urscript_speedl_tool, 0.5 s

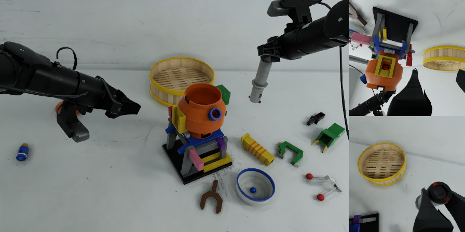R 239 293 557, -22 64 74, 96 0 28, 30. L -101 347 423, 64 64 42, -64 14 76, 62. Camera 515, 1 67 74, 100 -1 0

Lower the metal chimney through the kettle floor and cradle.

speedl(in_tool([0.080, -0.052, -0.106, 0.06, 0.02, -0.07]), a=5) # right
rq_move(208) # right
speedl(in_tool([0.000, 0.001, 0.000, 0.00, 0.00, 0.00]), a=5) # left
rq_move(95) # left
